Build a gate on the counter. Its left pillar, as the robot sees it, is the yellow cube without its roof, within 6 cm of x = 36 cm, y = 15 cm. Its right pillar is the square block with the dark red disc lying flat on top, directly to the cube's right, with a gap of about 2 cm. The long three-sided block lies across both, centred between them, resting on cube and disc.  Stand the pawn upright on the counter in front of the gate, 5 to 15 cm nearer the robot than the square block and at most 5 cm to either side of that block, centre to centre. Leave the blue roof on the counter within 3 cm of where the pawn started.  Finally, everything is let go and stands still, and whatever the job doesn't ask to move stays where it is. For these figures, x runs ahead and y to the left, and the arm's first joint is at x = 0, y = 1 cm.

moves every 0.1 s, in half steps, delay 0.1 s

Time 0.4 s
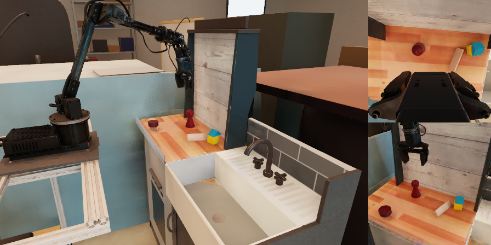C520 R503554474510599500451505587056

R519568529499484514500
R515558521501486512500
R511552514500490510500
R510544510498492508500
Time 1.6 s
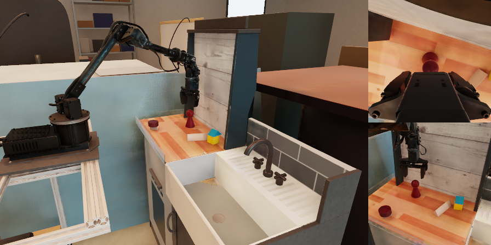C520 R506571481499600499436500577056

R506514498
R506508500
R506508500
R506510500
R506510500
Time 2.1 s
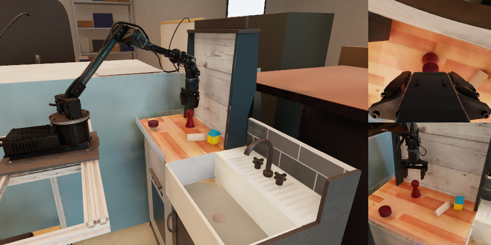C520 R506571481499600499436500577056

R504508500
R502504498
hold
hold
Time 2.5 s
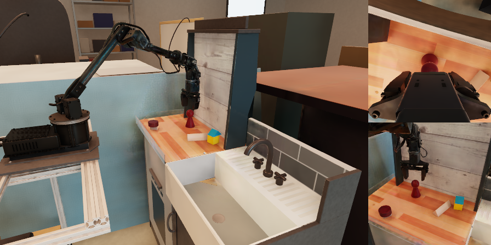C520 R507573481498600500437499578056

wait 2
R500516502500502500500
R500534500500504500500
R496544498
R494546496
